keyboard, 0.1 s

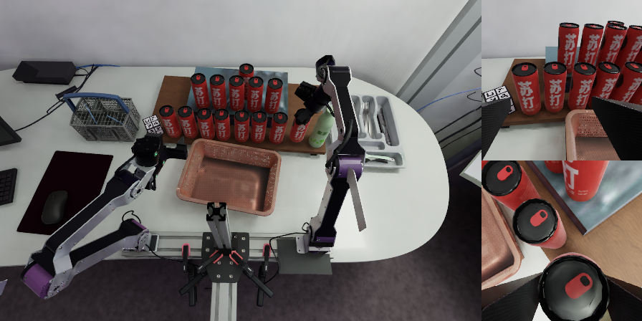R 222 734 565, -19 97 16, 67 1 75, 55. L -232 696 455, 11 42 90, 99 1 -13, 88. Camera 940, 0 88 47, 100 0 0

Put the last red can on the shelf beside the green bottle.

R> x41 L> a17 f1 s4 e1
